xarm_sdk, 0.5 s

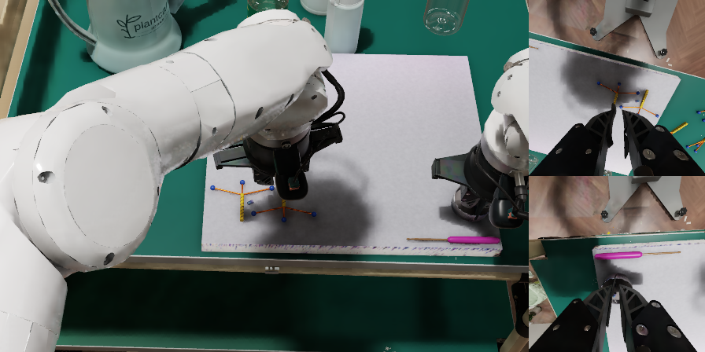R 558 -247 35, 17 0 -99, 4 100 1, 12. L 568 10 76, 18 -1 -98, -26 96 -5, 12. Camera 26 14 870, 56 1 -83, 4 -100 1
right.set_servo_cartesian([557.8, -247.4, 34.8, 179.6, 9.5, 177.7])
right.set_gripper_position(119)
left.set_servo_cartesian([567.6, 10.3, 75.6, -176.8, 9.8, -164.1])
left.set_gripper_position(120)

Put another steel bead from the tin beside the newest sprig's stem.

right.set_servo_cartesian([558.9, -249.1, 34.8, 179.9, 9.7, 177.8])
right.set_gripper_position(110)
left.set_servo_cartesian([570.3, 12.8, 85.0, -176.2, 10.2, -162.5])
left.set_gripper_position(115)
